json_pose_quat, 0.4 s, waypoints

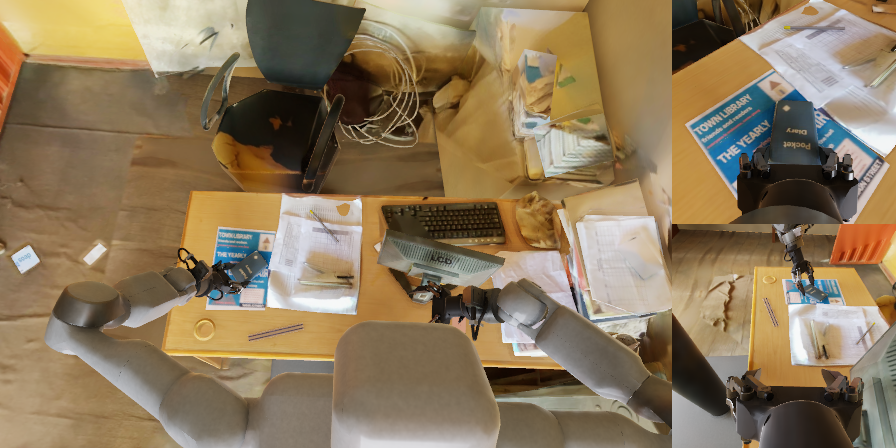R 288 -144 240, 8 66 -75, 100 -8 4, 88. L 433 338 10, 40 -41 -82, -71 -70 0, 70. Camera 13 33 1465, 38 1 -93, 4 -100 0
{"right": {"position": [0.288, -0.144, 0.240], "rotation": [0.228, -0.682, -0.640, -0.272], "gripper": 0.088}, "left": {"position": [0.433, 0.338, 0.010], "rotation": [0.119, 0.879, -0.367, 0.279], "gripper": 0.070}}

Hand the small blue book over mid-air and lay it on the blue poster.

{"right": {"position": [0.289, -0.144, 0.240], "gripper": 0.089}, "left": {"position": [0.433, 0.340, 0.008], "rotation": [0.116, 0.881, -0.365, 0.277], "gripper": 0.089}}
